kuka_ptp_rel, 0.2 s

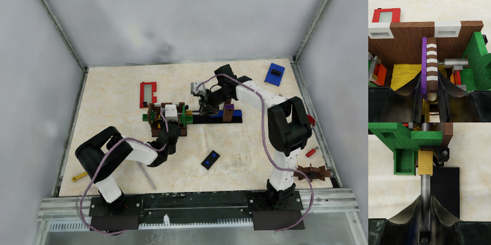R joints 24 108 81 -36 -44 -54, 359 -41 112, 3 78 -63, 100 -3 0, 13. L joints -51 98 32 50 -47 -11, 342 83 101, 98 -4 -18, -4 -100 0, 16. Camera -194 7 963, 51 2 -86, -2 -100 -4

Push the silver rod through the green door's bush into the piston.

R: PTP_REL {A1 0.58, A2 0.34, A3 0.38, A4 0.42, A5 0.32, A6 0.70}
R: GRIP(0.0)
L: PTP_REL {A1 -0.27, A2 0.29, A3 0.04, A4 0.57, A5 -0.16, A6 -0.12}
L: GRIP(0.0)
